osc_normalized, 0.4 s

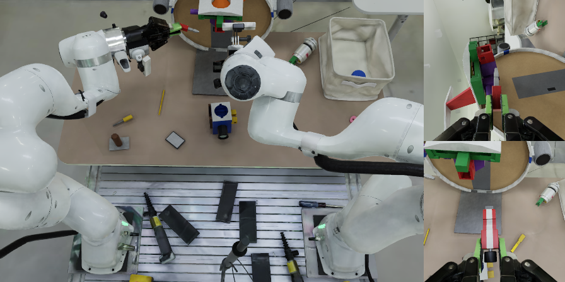R 386 -32 334, 70 -2 -71, 2 -100 5, 22. L 530 152 307, 39 -91 -13, 4 16 -99, 13. Camera -245 18 1165, 42 2 -91, 2 -100 -1

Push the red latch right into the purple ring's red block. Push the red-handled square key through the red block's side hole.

[0.204, 0.168, -0.022, 0.060, 0.147, -0.072, 1.00, 0.013, -0.076, 0.037, -0.116, 0.113, 0.139, 1.00]
